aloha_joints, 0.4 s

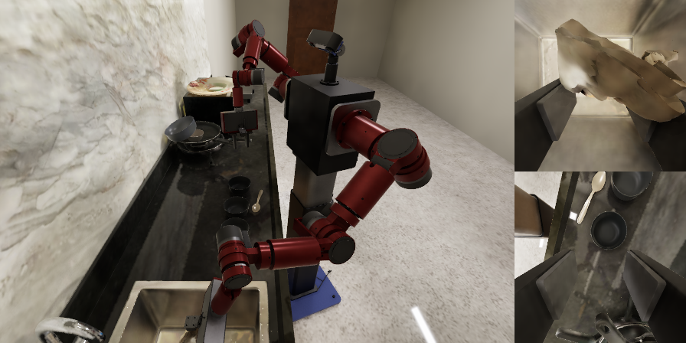R joints 37 94 136 88 145 -45 146, 323 -125 206, 3 21 -98, 100 0 3, 43. L joints -138 -79 104 -55 -23 80 15, 623 502 29, 35 -12 -93, -34 -94 0, 48. Camera 587 818 730, -28 -78 -56, -94 34 0
[-2.411, -1.384, 1.809, -0.967, -0.404, 1.403, 0.262, 0.61, 0.649, 1.635, 2.371, 1.532, 2.534, -0.785, 2.549, 0.56]

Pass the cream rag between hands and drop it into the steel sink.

[-2.417, -1.384, 1.810, -0.957, -0.406, 1.400, 0.266, 0.97, 0.649, 1.635, 2.371, 1.532, 2.534, -0.785, 2.549, 0.53]
